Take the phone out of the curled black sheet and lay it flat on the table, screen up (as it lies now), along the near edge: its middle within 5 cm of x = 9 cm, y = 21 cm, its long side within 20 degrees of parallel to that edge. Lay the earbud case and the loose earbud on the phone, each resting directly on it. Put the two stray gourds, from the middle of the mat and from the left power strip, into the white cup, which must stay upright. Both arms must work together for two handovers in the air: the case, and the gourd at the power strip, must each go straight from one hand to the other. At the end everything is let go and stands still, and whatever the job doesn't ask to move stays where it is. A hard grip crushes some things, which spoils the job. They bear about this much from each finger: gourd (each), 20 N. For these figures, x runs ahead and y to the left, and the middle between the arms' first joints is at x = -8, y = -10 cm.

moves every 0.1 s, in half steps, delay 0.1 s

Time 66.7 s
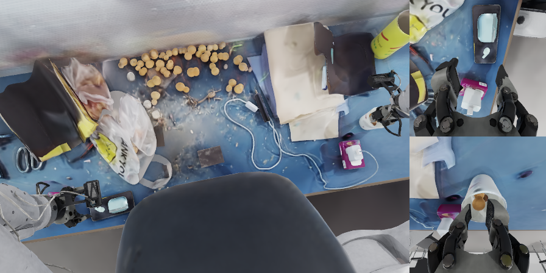C580 R644737310499600495599502516030e629618252 L416723236525596513531505405060e418586247

hold
hold
hold
hold
R500472500
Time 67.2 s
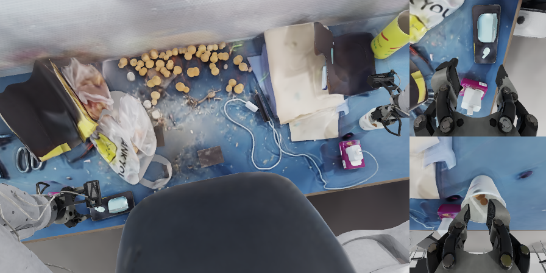C580 R644737310499600495599502516028e630617251 L416723236525596513531505405060e418586247

R500446500
R494424500
R490414495
R481422491
R479434490
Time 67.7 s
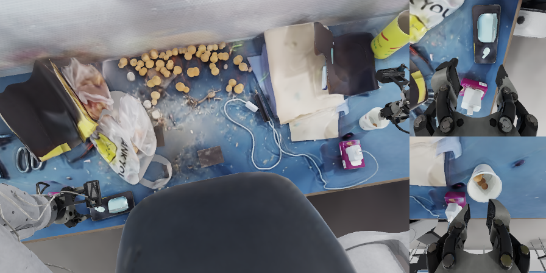C580 R642719308499600494599502516028e632611244 L416723236525596513531505405060e418586247

R487462493
R496484500
hold
hold
hold
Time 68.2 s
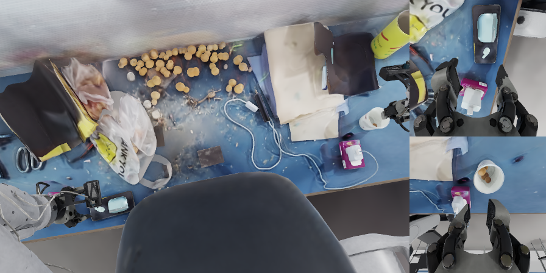C580 R641716307499600495599502517028e633607240 L416723236525596513531505405060e418586247

hold
hold
hold
hold
hold
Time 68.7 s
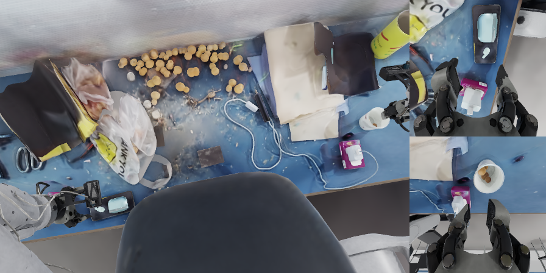C580 R641716307499600495599502517028e633607240 L416723236525596513531505405060e418586247

hold
hold
hold
hold
hold
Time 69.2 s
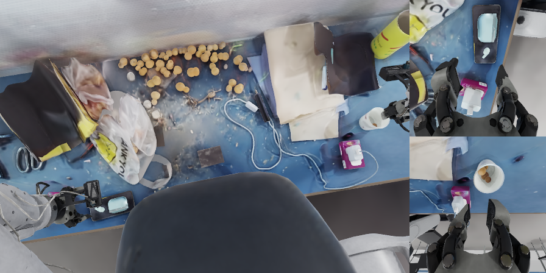C580 R641716307499600495599502517028e633607240 L416723236525596513531505405060e418586247

done
